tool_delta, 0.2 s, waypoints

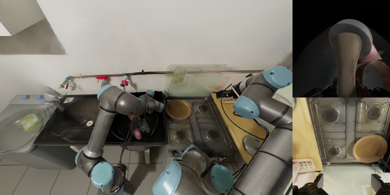R 446 530 462, 4 87 49, -100 2 5, 87. L -52 1057 624, -23 88 -42, -89 -37 -28, 32. Camera 970, -2 75 66, 100 2 0

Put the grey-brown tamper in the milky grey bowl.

L501503494500500500468
